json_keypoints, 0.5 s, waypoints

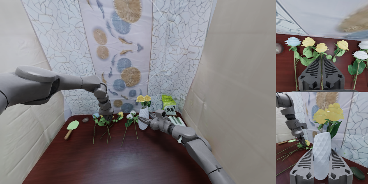R 451 -8 120, 74 63 -25, 65 -76 0, 74. L 494 267 25, 21 3 -98, 16 -99 0, 4. Base. Camera -118 26 647, 87 1 -50, 0 -100 -1
{"right": {"points": [362.3, -83.4, 149.9, 420.1, 27.8, 119.6, 481.1, -43.7, 119.6]}, "left": {"points": [468.5, 263.1, 142.1, 495.9, 255.2, 24.9, 492.0, 278.6, 24.9]}, "base": [0.0, 0.0, 0.000]}

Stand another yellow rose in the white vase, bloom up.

{"right": {"points": [362.3, -83.3, 149.9, 421.5, 26.1, 119.4, 479.5, -41.9, 119.4]}, "left": {"points": [417.8, 235.8, 257.6, 478.1, 214.2, 155.6, 479.2, 234.1, 154.1]}, "base": [-0.1, 0.1, -0.001]}
